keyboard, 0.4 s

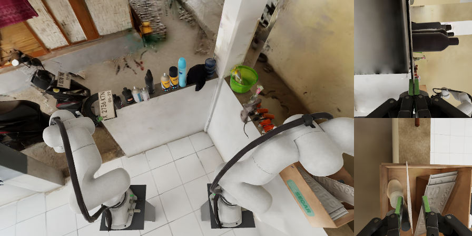R 875 957 117, -9 93 -35, -89 -23 -39, 36. L -557 1181 662, 90 0 43, 0 -100 -2, 4. Camera 1186, -1 87 49, 100 1 0

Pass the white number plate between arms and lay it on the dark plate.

R> x1 L> f1 x3
